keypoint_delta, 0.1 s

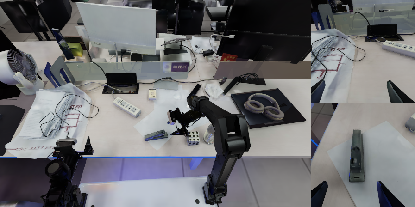R 67 714 390, -73 67 -14, -17 2 99, 69. L -388 662 307, -8 15 99, 99 8 7, 88. Camera 794, -2 79 62, 100 2 0

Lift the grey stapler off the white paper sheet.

R484524501501500501500500492 L500500500
